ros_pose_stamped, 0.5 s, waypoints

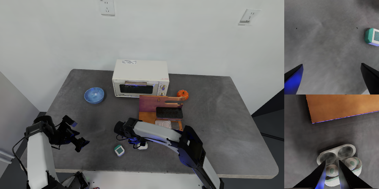R 228 39 31, 17 -21 -96, -19 -96 18, 15. L 199 325 136, 36 -40 -84, -57 -81 14, 77. Camera -70 46 812, 64 -1 -77, 2 -100 3
right_pose: {position: {x: 0.2276, y: 0.0390, z: 0.0312}, orientation: {x: 0.986, y: -0.087, z: 0.096, w: 0.101}}
right_gripper: {position: 0.0153}
left_pose: {position: {x: 0.1989, y: 0.3246, z: 0.1356}, orientation: {x: 0.920, y: -0.274, z: 0.238, w: 0.146}}
left_gripper: {position: 0.0773}

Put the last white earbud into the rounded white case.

right_pose: {position: {x: 0.2276, y: 0.0391, z: 0.0303}, orientation: {x: 0.987, y: -0.086, z: 0.092, w: 0.103}}
right_gripper: {position: 0.0303}
left_pose: {position: {x: 0.1957, y: 0.2822, z: 0.1260}, orientation: {x: 0.924, y: -0.234, z: 0.275, w: 0.127}}
left_gripper: {position: 0.0784}
